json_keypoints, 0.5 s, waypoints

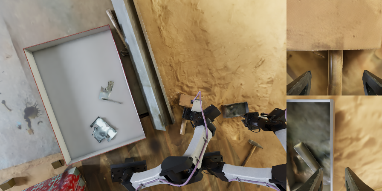R 223 -529 79, -1 -7 -100, -100 -7 2, 26. L 296 -182 61, 9 -10 -99, -28 -96 7, 62. Camera 475 166 904, -6 -7 -100, -9 -99 8
{"right": {"points": [224.6, -520.4, 198.3, 246.4, -527.0, 78.2, 200.2, -530.3, 79.0]}, "left": {"points": [285.3, -170.1, 179.9, 284.2, -221.4, 63.9, 307.3, -142.6, 58.1]}}

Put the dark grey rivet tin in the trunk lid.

{"right": {"points": [225.3, -520.7, 198.7, 247.1, -527.7, 78.6, 201.2, -531.0, 79.3]}, "left": {"points": [285.0, -168.7, 177.0, 282.2, -216.6, 59.7, 304.8, -138.3, 55.6]}}
